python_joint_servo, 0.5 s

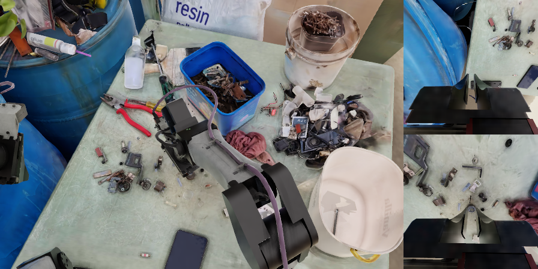R joints 35 105 69 -34 -3 -8, 306 -14 33, 26 24 -94, 68 -73 0, 20. L joints 32 66 67 -70 13 30, 190 327 181, 42 0 -91, 0 -100 0, 13. Camera -25 -88 815, 49 5 -87, 11 -99 0
right.servo_j([0.606, 1.834, 1.208, -0.589, -0.052, -0.139])
right.gripper.move(0.020)
left.servo_j([0.567, 1.144, 1.162, -1.224, 0.223, 0.522])
left.gripper.move(0.013)

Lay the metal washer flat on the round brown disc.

right.servo_j([0.601, 1.852, 1.196, -0.587, -0.052, -0.139])
right.gripper.move(0.016)
